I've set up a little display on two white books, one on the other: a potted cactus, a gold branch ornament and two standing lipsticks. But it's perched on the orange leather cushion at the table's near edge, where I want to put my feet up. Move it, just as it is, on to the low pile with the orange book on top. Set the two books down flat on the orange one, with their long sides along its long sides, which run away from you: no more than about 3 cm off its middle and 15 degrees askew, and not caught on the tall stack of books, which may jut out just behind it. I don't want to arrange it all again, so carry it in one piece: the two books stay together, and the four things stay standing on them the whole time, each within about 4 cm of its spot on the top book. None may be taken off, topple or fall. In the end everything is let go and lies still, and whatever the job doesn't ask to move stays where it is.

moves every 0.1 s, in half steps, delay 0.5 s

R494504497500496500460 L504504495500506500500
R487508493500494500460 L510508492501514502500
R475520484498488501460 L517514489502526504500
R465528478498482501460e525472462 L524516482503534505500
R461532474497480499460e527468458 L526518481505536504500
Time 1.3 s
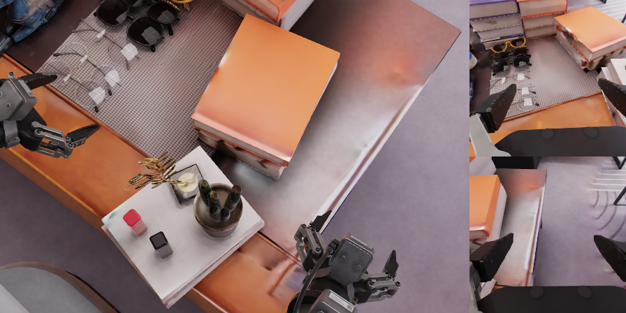C571 R546716300544559568584500445101e466657170 L445715348562559553565499424101e331636257

R458532473496480500460 L530518479505538504500
R458532473496480502468 L527522478503538505500
R461530474498480501481 L526520481503538505500
R460532472498480501500 L526524481503538505500
R460532472498480501500 L524526482505538504500
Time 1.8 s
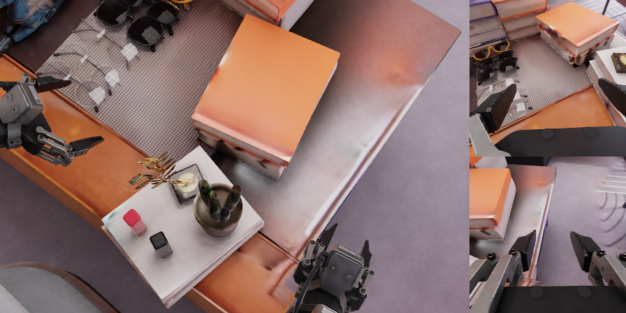C571 R540718298538558572589500454040e469654165 L449717344569560540549502413101e328636266

R461532474496480500500 L521530484505538504500
R461534474496480500500 L519534485503538505500
R459530475498480501500 L518534488503538505500
R460534472498480501500 L517534489505538504500
R461534474498480501500 L513536491505538504500
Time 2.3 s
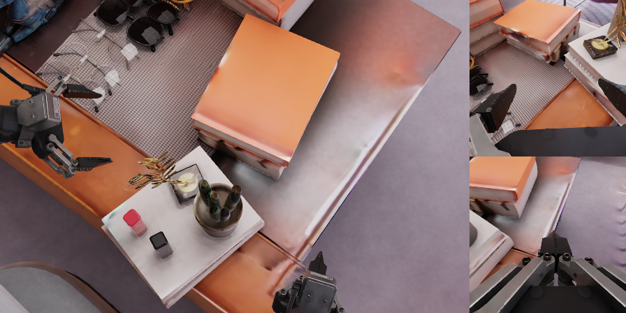C571 R530725292524559577596500471000e474647157 L456723338577562517517505402101e325639285

R462534475498480501500 L513538491503538505500
R460534476496480500500 L512540493503538505500
R461534478496480500500 L511540496503538505500
R465530485500482500500 L508538498503536505500
R473528488500484500500 L508534498504530503500
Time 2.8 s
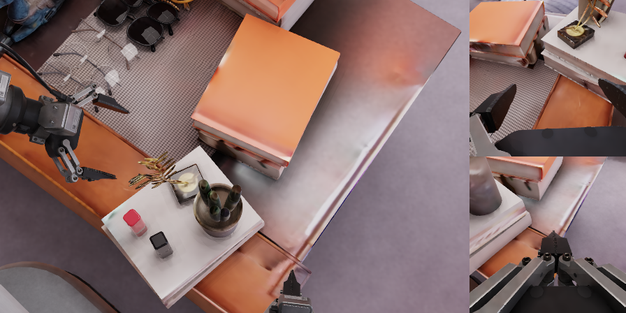C571 R521731287511559580599499487000e479643154 L460730334576564494486508401101e329642301

R478524489498488501500 L506526499504522503500
R485520494498490501500 L504522495502518504500
R487518498500490500500 L504518498501516502500
R490514499499492498500 L504516498501514502500
R492514498499494498500 L502514499501512502500
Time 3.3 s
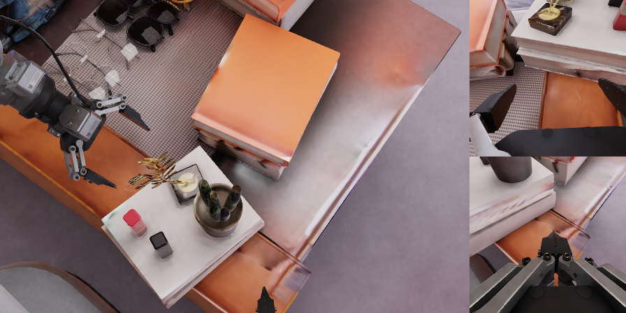C571 R510739282496560580600500505000e484642153 L463739330567568469451509413101e340648317

R490512499500494500500 L504512498501512502500
R495508498 L502508499501508502500
R496508502500496500500 L502508499500508500500
R496510505500494500500 L501510497500510500500
R497508504 L502510499501508502500
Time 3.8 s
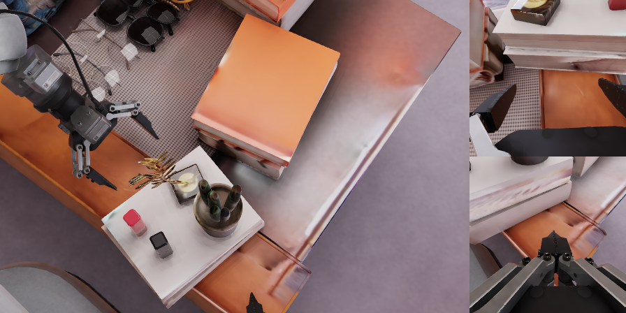C571 R506743281490561579599500513000e486643155 L464744329560570461439509421101e346651322

R501504502 L502504499
hold
hold
hold
R486506517 L508508489500506500500
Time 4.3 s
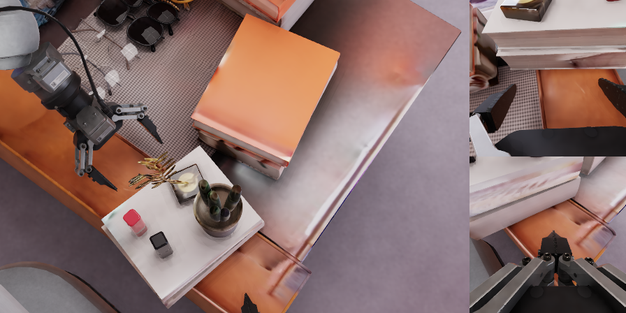C571 R504746281486561578598500518000e488644156 L464746329556570456432509427101e350653325

R472510531 L517514477500512500500
R459510545 L528514469500514500500
R457510551 L529512466500516500500
R468504542 L522506474499510498500
R480498529 L516502484
R485494519 L513498486
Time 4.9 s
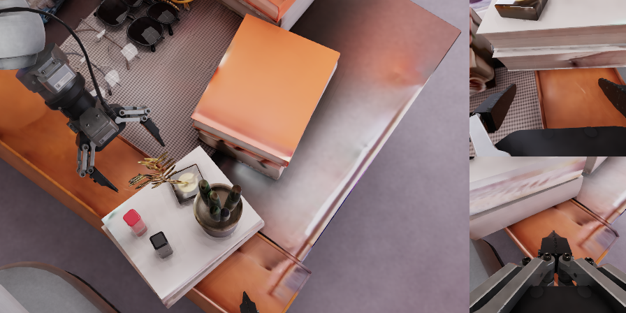C571 R502747282486561578598500518000e487645157 L465748327554571454430509430101e352654325

R479486520504500503500 L516492480496500497500
R478482521506498503500 L521484475495502496500
R479482520506498503500 L524480469494502494500
R477476524506496503500 L528476464495504491500
R472472529507496505500 L535470460494504489500
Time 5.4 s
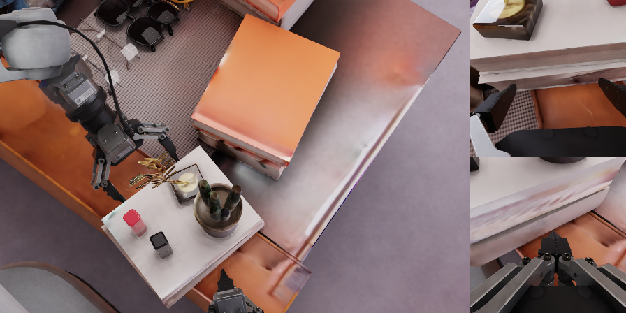C571 R495749290485561578598500518000e484650161 L470749321551570450424509436101e358657326

R471466534509496504500 L537468459493504488500
R468462538512496505500 L540464456491504487500
R470456537512496505500 L540458456491504487500
R470450537512496505500 L541452457492504486500
R470444537512496505500 L540448456493504488500
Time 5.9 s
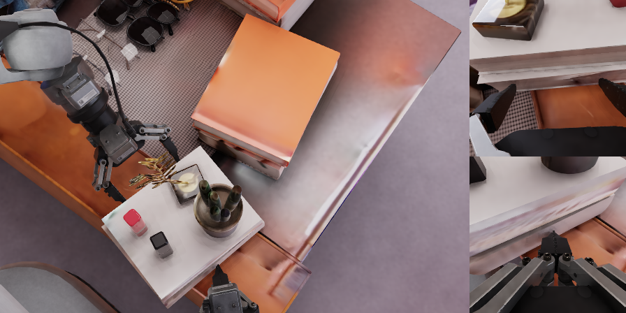C571 R493748292485561578598501518000e483651162 L470750321550571451424508435101e359657325

R469438535512496505500 L536446458492504489500
R467436536515496506500 L533448459492504489500
R468434538515496506500 L530450463492504489500
R467442539515496506500 L530458463492502490500
R467448539515496506500 L530464463492502490500
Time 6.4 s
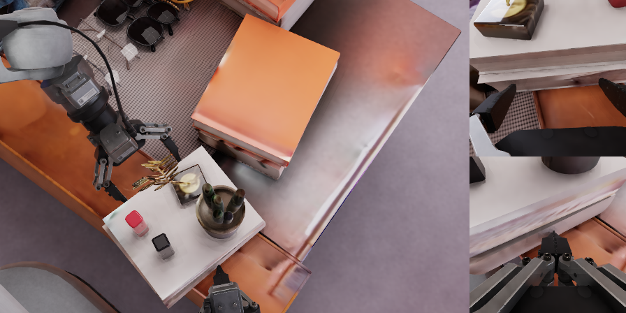C571 R494748292485562577598501518000e483651162 L471748321551571451424509435101e358657325

R467454536513496507500 L531468460492504490500
R467454536513496507500 L532468462492504490500
R467454536514496504500 L532468462493504488500
R467454536514494504500 L531468460493504488500
R467456536513494507500 L531468460492504490500
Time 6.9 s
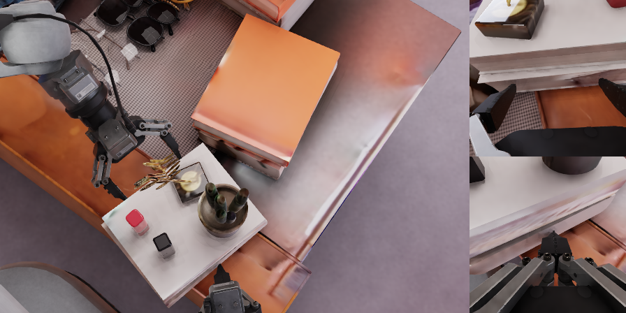C571 R494744292486562577598500518000e484649160 L471744321551570450424508435101e357656326

R466454537513494507500 L529468461492504490500
R467454539515496506500 L530470463492504490500
R468456538514496504500 L532468462493504488500
R468456538514496504500 L532468462493504488500
R468454538513496507500 L532470462492504490500
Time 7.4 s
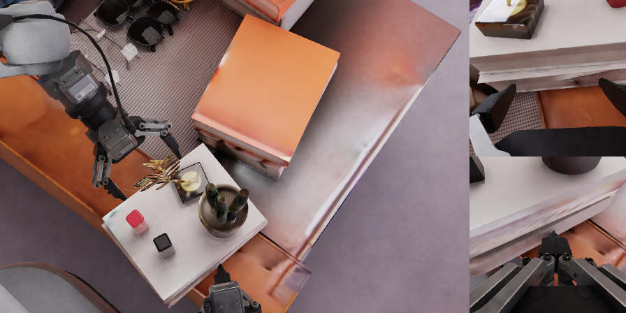C571 R494744292486562577598500518000e483649160 L471744321551570450424509435101e357656326

R462444539515494506500 L532458458492504489500
R458432544515494507500 L534448454492504489500
R455412543515494507500 L536428449491504487500
R452394545516494509500 L538412445489506488500
R453382544516494509500 L536400446491506487500
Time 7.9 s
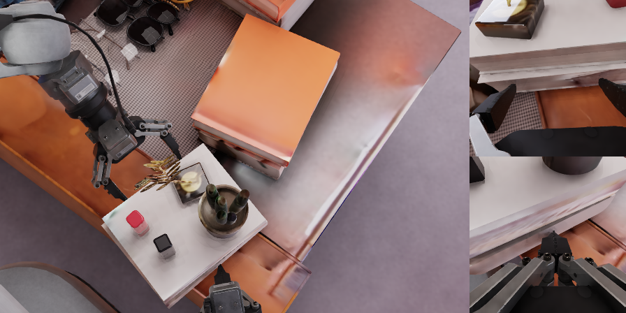C571 R494744292486562577598500518000e484649160 L471744321551570450424509435101e357656326

R453374544518492508500 L535394447490506485500
R453372544518492508500 L533392448490506485500
R453374544518492508500 L531396449489506488500
R460382556516488509500 L537404459489502488500
R467390568516486509500 L544412472491500487500
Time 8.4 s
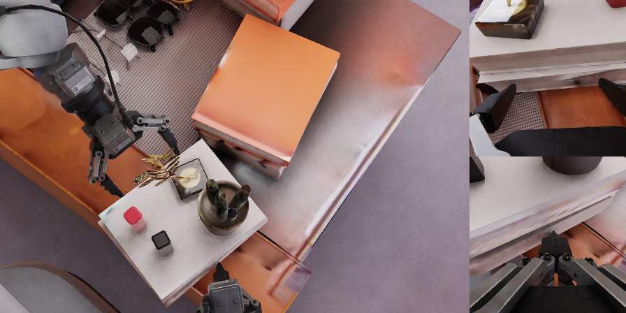C571 R494738292486563576598501518000e484646157 L471737321550571450424508435101e354654327

R477406588519480510500 L553430489491496487500
R481418599519476510500 L560444501491494487500
R484434604517476511500 L564456504491492487500
R481446599515476510500 L564462501489492488500
R474450585516478512500 L560460490488494486500
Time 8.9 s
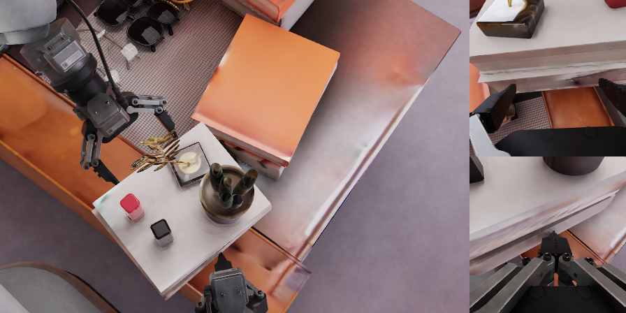C571 R495723294485564576598501519000e488642155 L472722322551571451425508434101e351651329

R472450586516478512500 L562460493490494485500
R470452591516476512500 L564462497491494487500
R472450595516476512500 L567460502491494487500
R471452593515476510500 L570460503491494487500
R469456594513474511500 L570462503491492487500
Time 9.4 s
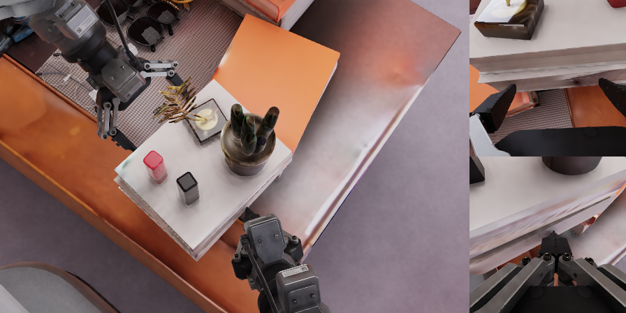C571 R505719309476563574595500531000e500651168 L479719335556571458433509426101e354652331

R468456595515474510500 L571462505491492484500
R468458595515474510500 L574464505491492484500
R467464593513474511500 L574464505492494486500
R464466588513476511500 L573464501492494486500
R461468587513476511500 L574466503494494485500
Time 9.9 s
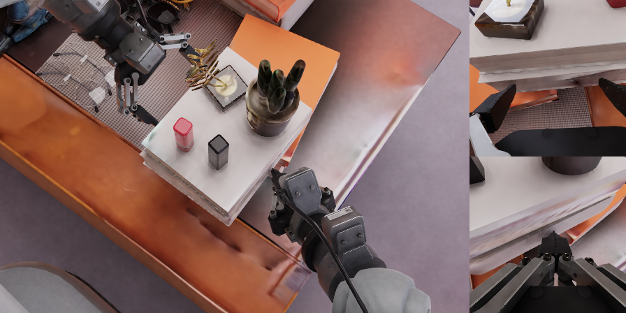C571 R514719324468562571591501541000e511657185 L485719346561571464442509419101e360654333

R460472586511476512500 L573470501494496485500
R452468574510478510500 L567466493494498485500
R448470567512480509500 L562468489495500487500
R446474564512480509500 L561472487495500487500
R441472555510484510500 L557470480495502487500
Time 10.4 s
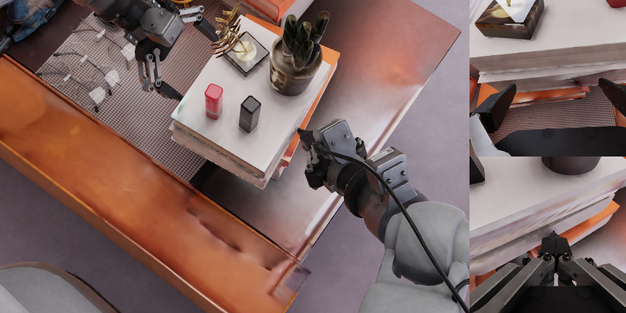C571 R524720339460562568586500551000e521659205 L493720358565570471452509413101e366656334

R437470543510486510500 L551470472495504487500
R433474536510486510500 L549472469495506487500
R432476535510486510500 L548476467497506486500
R433474532512488509500 L545474466497506486500
R434474529509488509500 L541476466498506488500
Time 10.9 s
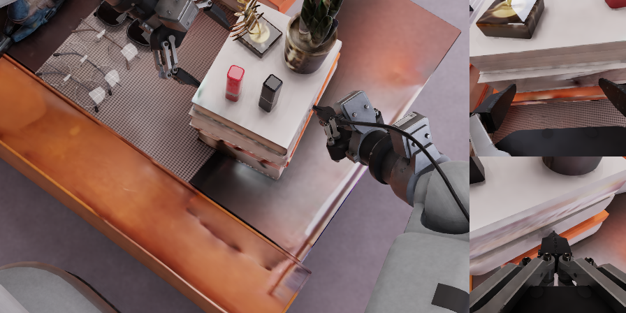C571 R530722349456562565583500556000e525657220 L497722366567570476458509410101e371657335

R435478527509488509500 L537478468497506490500
R436478526509490509500 L537478468497506490500
R442480523507490508500 L534478470497506490500
R445482521507492508500 L532478471497504490500
R448488517506492506500 L530480472497504490500
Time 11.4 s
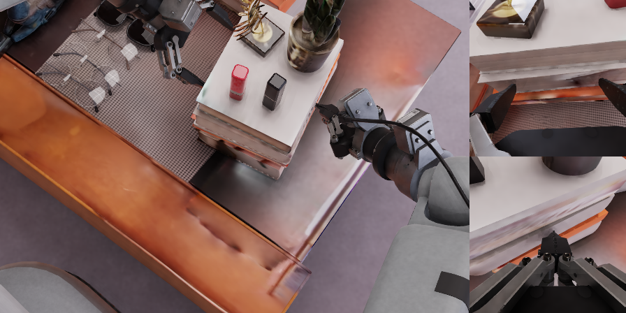C571 R531725350455562564582500557000e526657224 L498724366568570476459509409101e373658335

R449488519506492506500 L530478472497506490500
R449488519504492507500 L530476472497506490500
R449488519504492507500 L530476472497506490500
R449486519504492507500 L530474472497506490500
R449486519506494506500 L532474471497504490500
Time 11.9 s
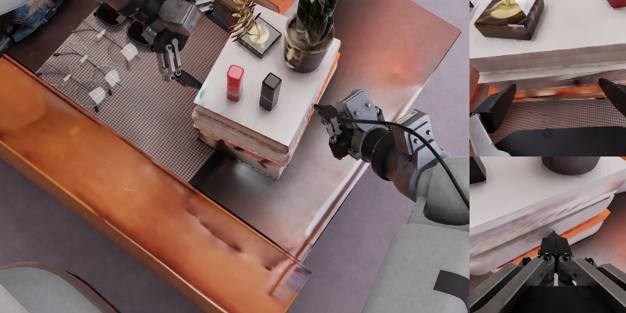C571 R531725350454561564581500558000e526657224 L498726367567570476459508409101e373658335

R449488519506494506500 L532476471498504492500
R449488519506494506500 L530476472498506492500
R450486516504492507500 L532474471497506490500
R450486516504492507500 L532474471497506490500
R458490514504494507500 L523478476496504493500
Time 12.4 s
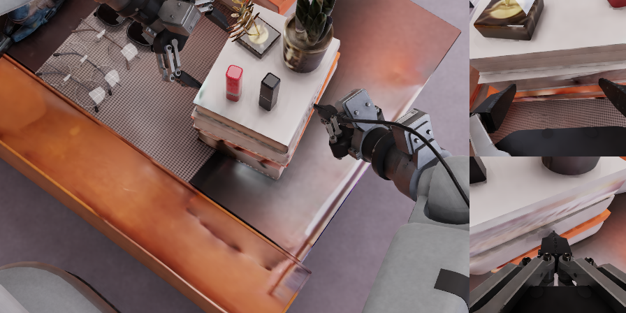C571 R531725350454561564581500558000e526657225 L497727367567570476459509409101e373658335

R467492511503494505500 L516482480497504495500
R481496506502496504500 L505488488
R494500501501498502500 L495494496498502496500
R509504495500500500500 L484502504500500500500
R524508489499502498500 L471512514502498504500
R534502484499502498520 L463506516
R539494476500502500520 L466496512
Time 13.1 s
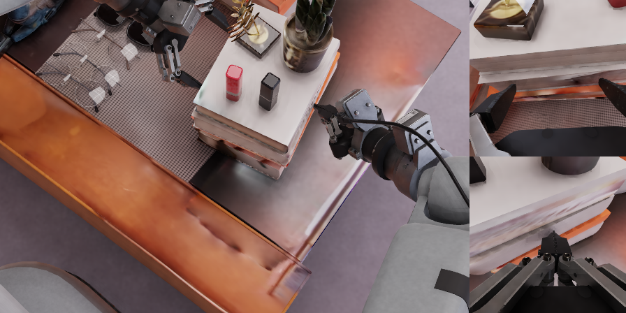C571 R531726350454561564581500558000e526657225 L497727367567570476459509409101e372658335

R538480470500502500540 L465480499
R535474460500502500540 L465470490
R527466458500500500540 L469464481
R517466456500500500540 L473462476
R511466466500500500540 L480466477
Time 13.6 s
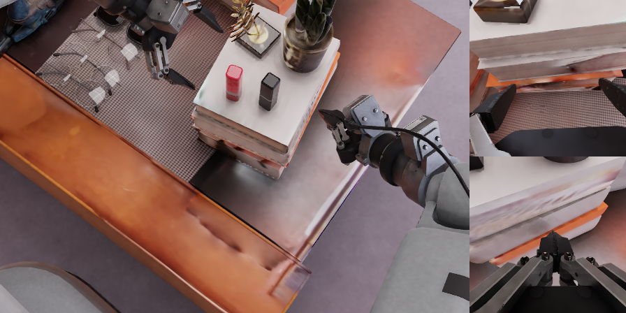C571 R534726348454561564581500559009e527656224 L492727368567571476459508409101e369657335

R507472471500500500532 L485472481
R503484485500500500518 L494484489
R501496493500500500506 L498494496
hold
hold
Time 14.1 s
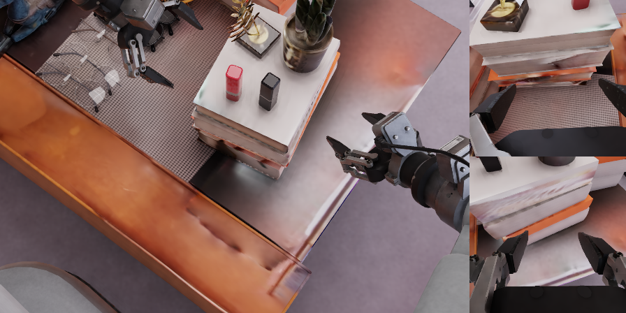C571 R542719339454561564581500558075e530653216 L485720365567570477459508409101e360654333

hold
hold
hold
hold
hold
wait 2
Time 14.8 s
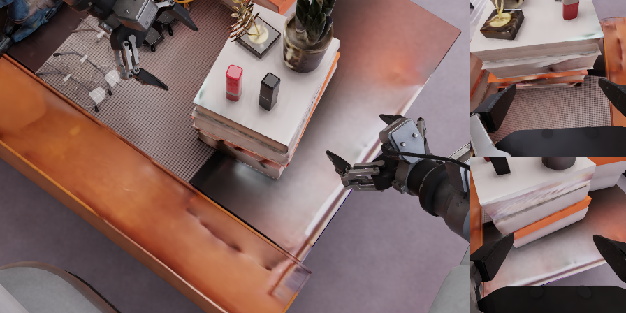C571 R542717336454562564581500558100e531652213 L483717363567570476459509409101e357653332

hold
hold
hold
hold
hold
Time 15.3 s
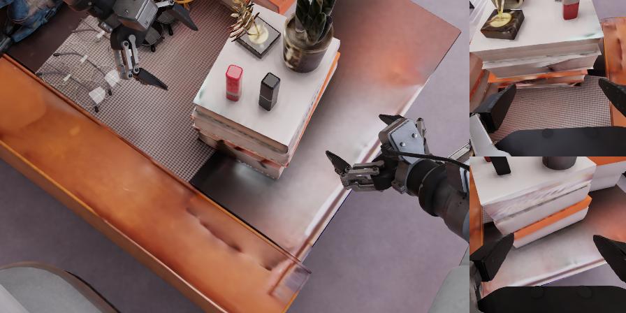C571 R542716336454561564581500558100e531653213 L483717363567570476459509409101e357653332

hold
hold
hold
hold
hold
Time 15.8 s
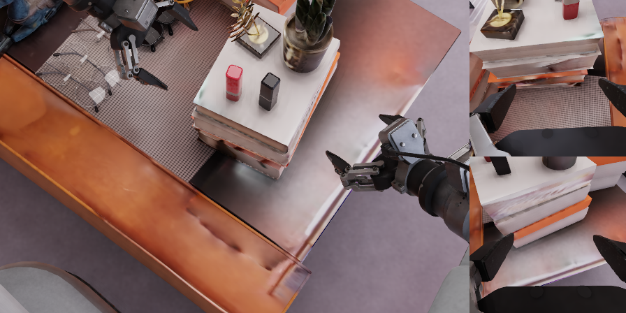C571 R542716336454561564581500558100e531653213 L483717363567570476459509409101e357653332

done
